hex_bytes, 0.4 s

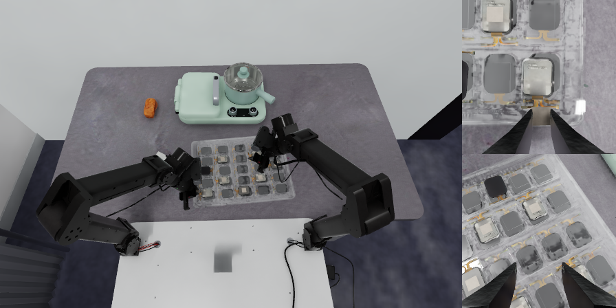R 92 791 433, -57 79 23, 37 0 93, 40. L -113 868 319, 39 92 4, 13 -1 -99, 16. Camera 916, 1 88 48, 100 -2 0

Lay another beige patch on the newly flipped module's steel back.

8008008008008008008B68007F97FF8118047FAE47
